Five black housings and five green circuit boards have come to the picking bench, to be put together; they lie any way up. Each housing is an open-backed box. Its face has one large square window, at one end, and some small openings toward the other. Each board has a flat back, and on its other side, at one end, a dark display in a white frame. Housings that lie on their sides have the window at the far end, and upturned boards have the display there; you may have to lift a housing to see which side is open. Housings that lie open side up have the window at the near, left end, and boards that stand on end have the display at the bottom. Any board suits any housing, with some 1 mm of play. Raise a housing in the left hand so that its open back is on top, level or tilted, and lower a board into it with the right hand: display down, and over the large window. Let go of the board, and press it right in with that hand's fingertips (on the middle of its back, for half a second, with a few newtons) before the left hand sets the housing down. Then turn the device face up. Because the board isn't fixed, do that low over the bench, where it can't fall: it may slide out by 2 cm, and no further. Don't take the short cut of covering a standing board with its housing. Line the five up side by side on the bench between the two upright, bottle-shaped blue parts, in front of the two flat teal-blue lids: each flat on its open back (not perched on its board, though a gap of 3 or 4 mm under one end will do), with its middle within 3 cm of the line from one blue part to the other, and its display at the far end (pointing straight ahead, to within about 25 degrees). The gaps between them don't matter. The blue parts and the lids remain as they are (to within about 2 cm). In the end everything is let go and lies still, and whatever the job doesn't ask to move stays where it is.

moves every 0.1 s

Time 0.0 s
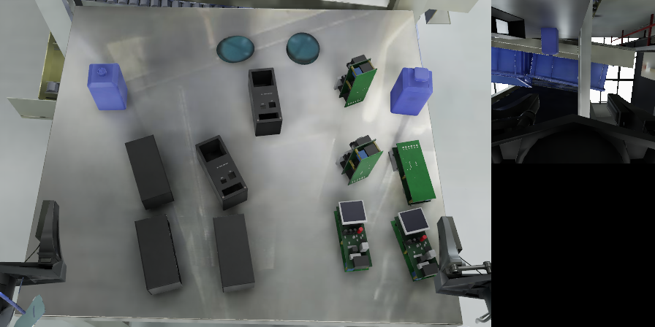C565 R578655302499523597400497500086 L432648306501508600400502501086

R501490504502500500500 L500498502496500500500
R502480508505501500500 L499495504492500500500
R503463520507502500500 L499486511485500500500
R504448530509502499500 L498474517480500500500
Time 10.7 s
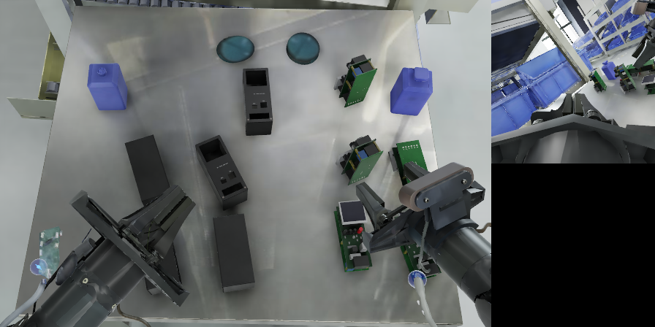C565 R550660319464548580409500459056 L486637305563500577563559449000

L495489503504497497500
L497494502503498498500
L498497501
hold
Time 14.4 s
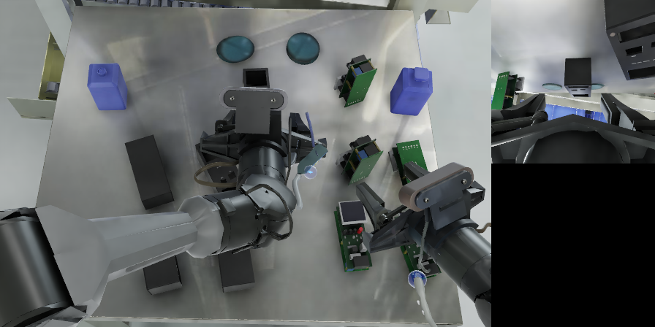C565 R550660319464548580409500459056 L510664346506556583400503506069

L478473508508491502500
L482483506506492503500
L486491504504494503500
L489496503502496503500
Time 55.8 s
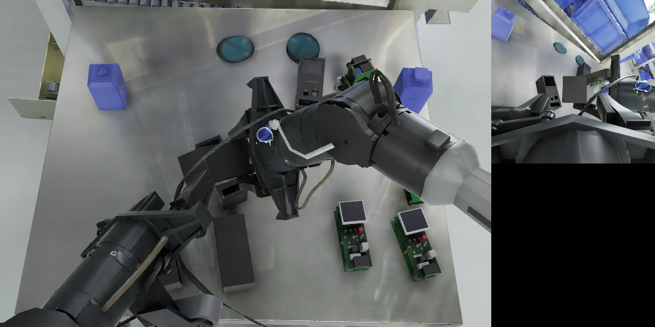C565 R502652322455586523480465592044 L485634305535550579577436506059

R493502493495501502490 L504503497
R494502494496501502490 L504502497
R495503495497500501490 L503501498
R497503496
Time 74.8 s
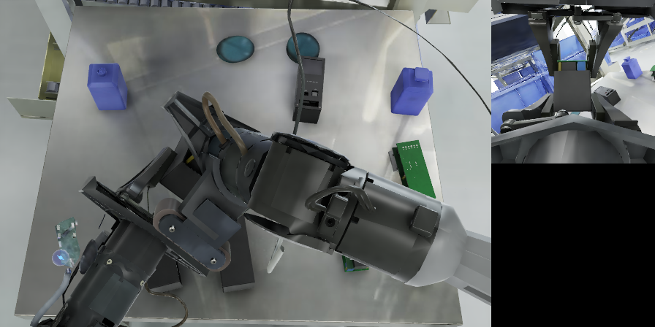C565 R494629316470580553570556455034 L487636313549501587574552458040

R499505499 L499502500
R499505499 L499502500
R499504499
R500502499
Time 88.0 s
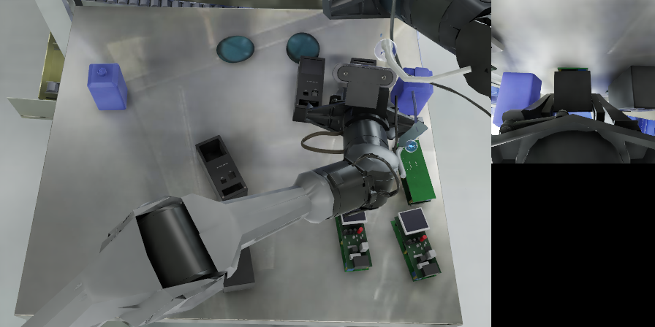C565 R533607362466544583407500462056 L548673360516553583401504516040

L489507503502497507490
L489507503501497505490
L490505502500497503490
L491505502499497502490
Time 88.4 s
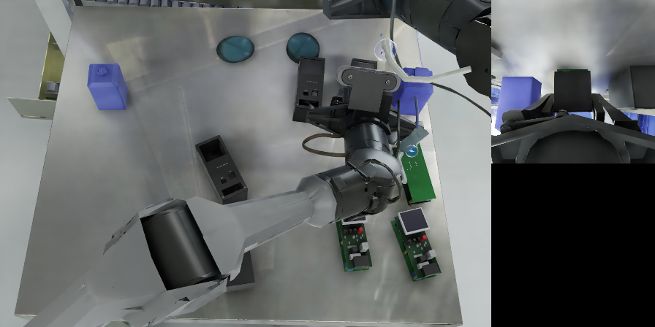C565 R533607362466544583407500462056 L549673360515552584402501517040

L491505502499497502490
L492504502499497502490
L492504502499497502490
L496500501500499501490
L501496501501502499490
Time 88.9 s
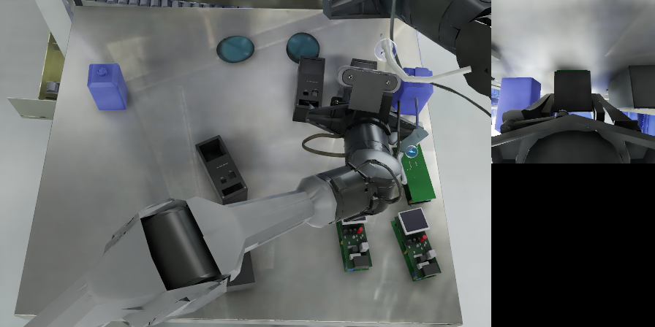C565 R533607362466544583407500462056 L548673360515552584402500518040

L501496501500501499514
L501496501500501499513
L501496501500501498511
L506488501501502497500
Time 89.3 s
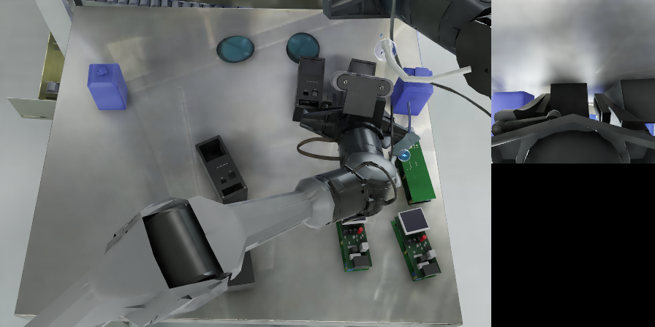C565 R533607362466544583407500462056 L546678360512554583401497516052

L508482501502502496500
L510479501503503495500
L509478499503502495500
L507477495502502496500
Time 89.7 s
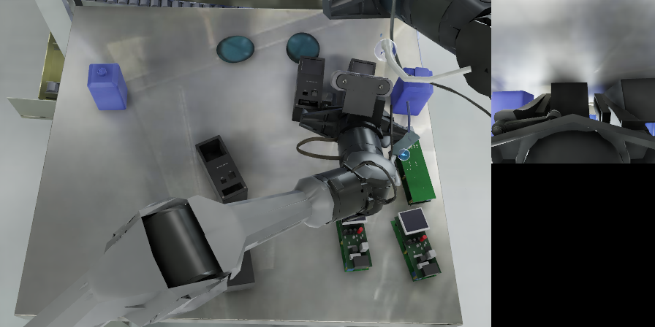C565 R533607362466544583407500462056 L546677360512554583401497516052

L505471489502502497500
L501467484
L500461477500501498500
L500456473
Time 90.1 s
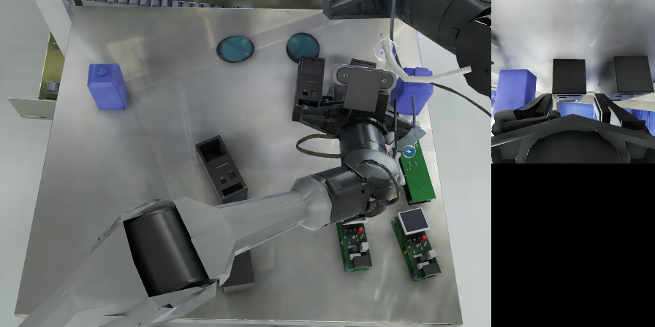C565 R533607362466544583407500462056 L545668356513553584401500516052

L491461468494498496509
L481470465490495494509
R504508497498501499500 L463488459483490492512
R509516494496501498500 L450503454479486491508
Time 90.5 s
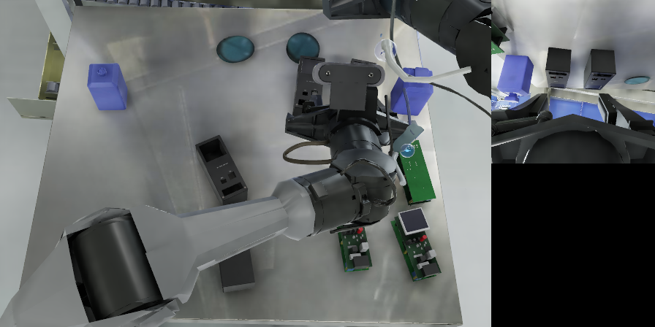C565 R534608362466544583407500462056 L536658346509563577400506506065

R520533487492503497500 L442512450478483490509
R529547480489505496500 L439515449478481489505
R535558473486506495500 L439515449480480490500
R537563469485507494500 L439515450481480491500
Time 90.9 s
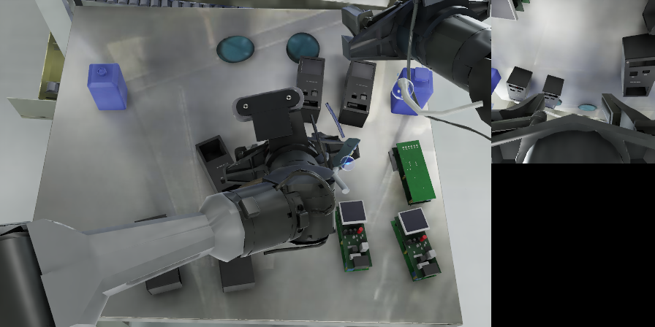C565 R543622355472555579406500467056 L514660330501578563403516482071

R538564465484507495500 L447513457485483493500
R537565462484507495500 L454512464488486494500
R536563459484507495500 L474511477492492497500
R534562457484507496500 L489511488495496499500
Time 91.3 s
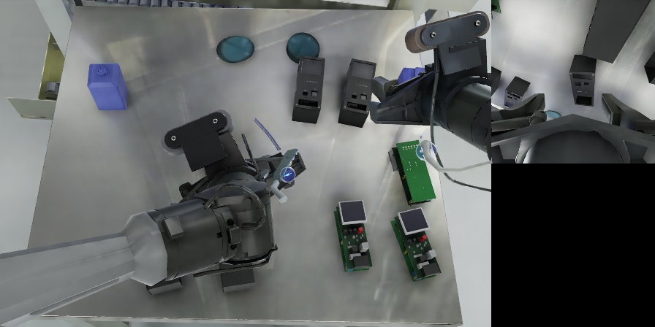C565 R554640342481567572403500474056 L500659320498584554408520466071

R532560455485507497500 L499512495497499501500
R531559454485507497500 L502513497
R526552458487506497500 L502513497497500501500
R522544463488505498500 L502513497497500501500
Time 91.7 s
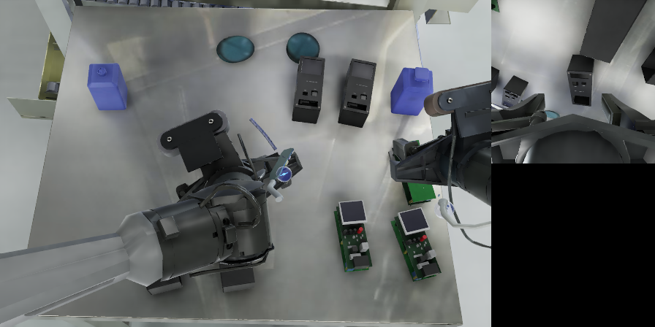C565 R563654328487575564402500480056 L499659320498584554408520465071

R514531476491504499500 L502512497
R507521486494502499500 L503510498
R503515492495501499500 L503507499
R502514494495501499500 L502504500
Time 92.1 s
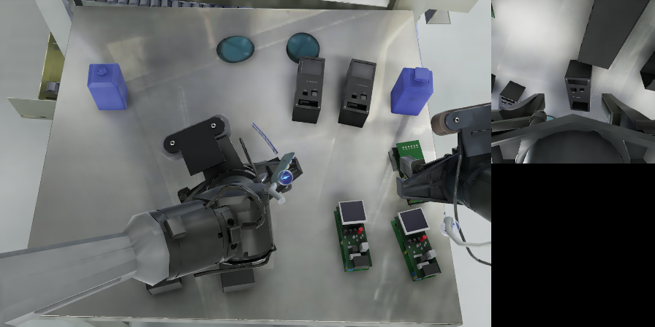C565 R565657325488576564402500482056 L499662319497585552408518465071

R502514494494501499500
R502514494494500499500
R501513494495500499500
R501511495495500499500
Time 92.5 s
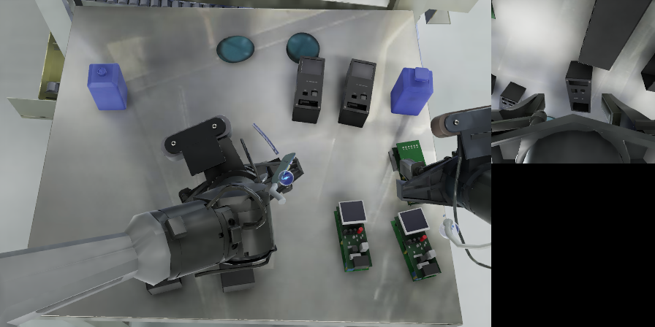C565 R566658324489577562401500483056 L500662319498585552408519465071

R501508497496500499500
R500505498
R500502499
hold
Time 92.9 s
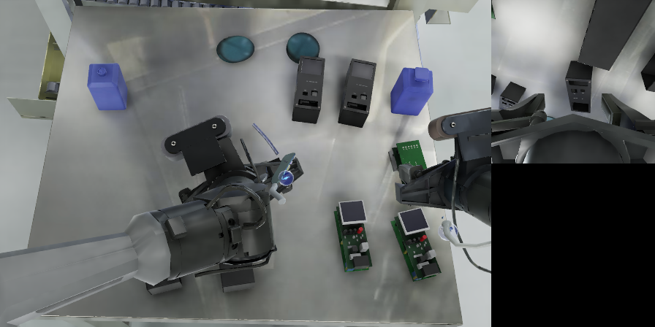C565 R566660323489579560401500483056 L500662319498585552408519465071

hold
L499503501500499502500
L497506502499498504500
L494513504498497507500
L492517506497495510500
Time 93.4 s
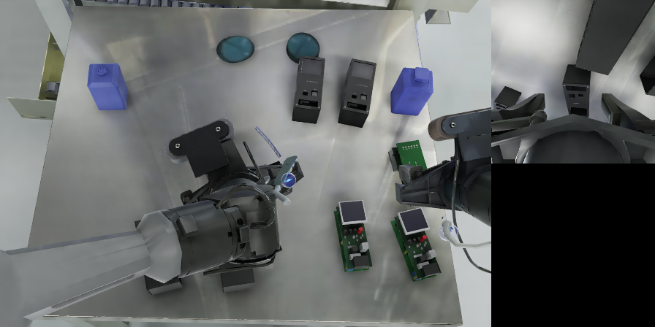C565 R566660323489579560401500483056 L499666319493586550408514464071

L492519507497495510500
L492518508497494510500
L493516508498495508500
L494514508498496507500
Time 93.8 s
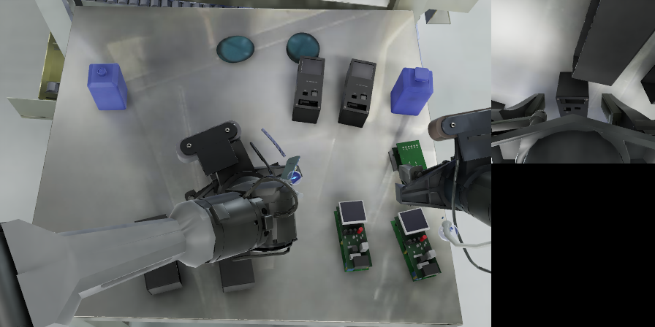C565 R566660323489579560401500483056 L498673322483587547409504460071

L494512507498496505500
L495509506499497505500
L496504504500498503500
L496499502
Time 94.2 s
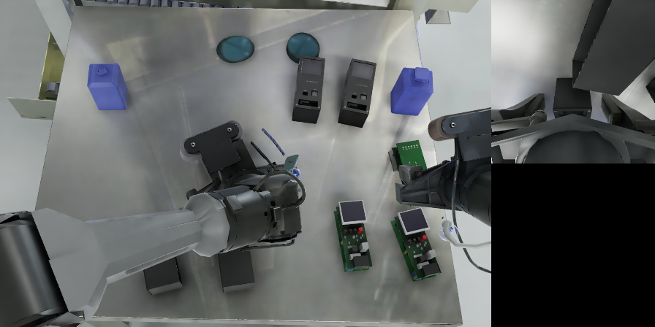C565 R566660323489579560401500483056 L497678323479587545409500458071

L497495501
L497495501
L497495501501499501460
L497495501501499501460
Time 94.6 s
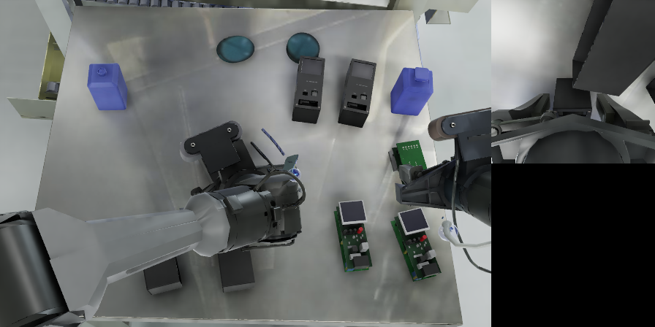C565 R566660323489579560401500483056 L497678323479587545410500457049

L497495501501499501460
L497495501500499501460
L498496501500499501461
L499496501500500501461
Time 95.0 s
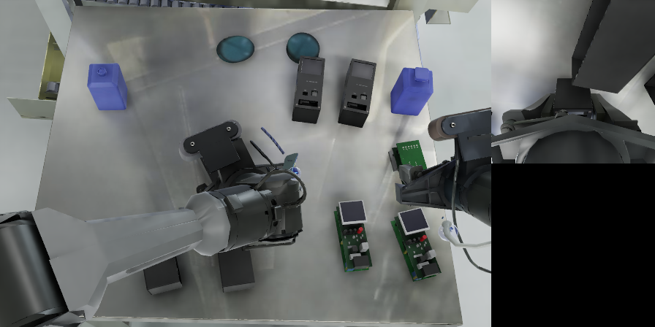C565 R566660323489579560401500483056 L496677324477587545410499456040

L500498500
hold
L502499503500507499490
L504498506501513498490
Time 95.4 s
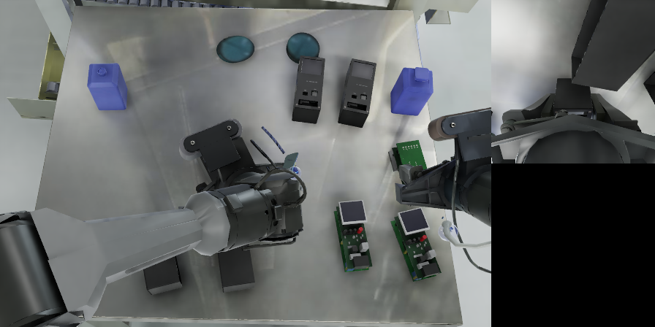C565 R566660323489579560401500483056 L496677324478587545409499459040

L505498511500526497490
L504499514500535496490
L503500516500541496490
L502501516501544495490
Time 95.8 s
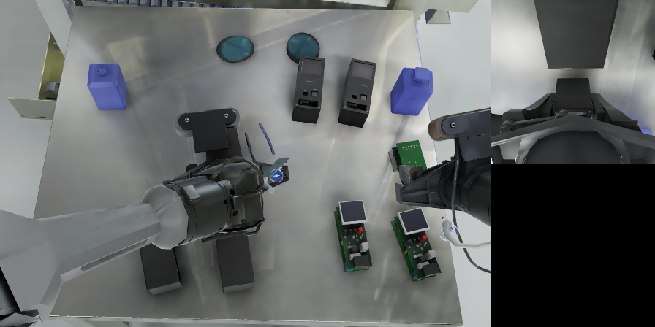C565 R566660323489579560401500483056 L496676327494588548401501486040

L501500516502543495490
L501499515502540495490
L501498515502535495490
L500497516503531496490
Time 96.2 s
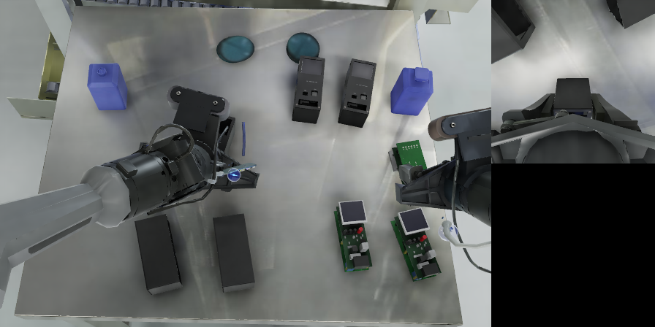C565 R566660323489579560401500483056 L490677333514589544405499532040

L500497515504526497490
L499498514504521498490
L503499510504513497490
L507499506503506495490
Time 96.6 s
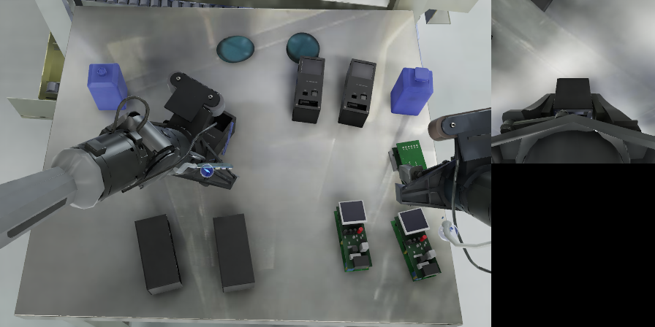C565 R566660323489579560401500483056 L487677336521589540415496553040

L509499504502501494517
L510499503502499494517
L510499504502499494515
L511498505502499493500
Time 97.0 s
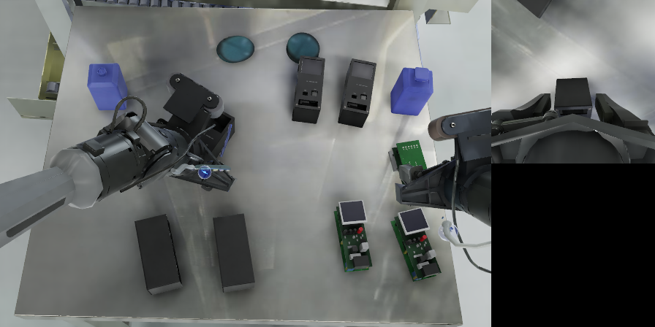C565 R566660323489579560401500483056 L486677336522589540416497554055

L511497506503499493500
L509497505503499495500
L505498504502500497500
L506497505504500495500
